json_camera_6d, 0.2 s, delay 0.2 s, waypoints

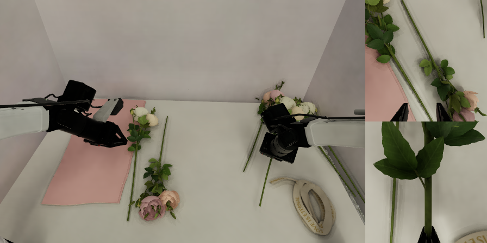R 308 104 809, 15 29 95, 91 34 -25, 4. L -192 60 734, 54 35 76, 81 4 -59, 32. Camera 691, 1 -75 -66
{"right": {"position": [0.308, 0.104, 0.809], "rotation": [0.396, -0.893, 0.211, 0.906, 0.343, -0.250], "gripper": 0.004}, "left": {"position": [-0.192, 0.060, 0.734], "rotation": [0.234, -0.936, 0.261, 0.805, 0.036, -0.592], "gripper": 0.032}}

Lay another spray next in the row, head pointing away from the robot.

{"right": {"position": [0.305, 0.073, 0.796], "rotation": [0.412, -0.900, 0.142, 0.899, 0.376, -0.224], "gripper": 0.000}, "left": {"position": [-0.192, 0.060, 0.734], "rotation": [0.226, -0.936, 0.270, 0.812, 0.028, -0.584], "gripper": 0.033}}
